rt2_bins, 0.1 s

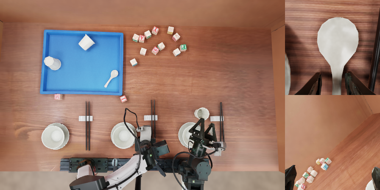R 234 -309 201, 94 -33 1, -25 -73 -63, 91. L 139 -41 14, 21 2 -98, 3 -100 -1, 27. Camera 296 -4 940, 8 -3 -100, 2 -100 3

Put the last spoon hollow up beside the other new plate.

0 128 128 128 128 128 128 0 129 130 135 130 128 128 177
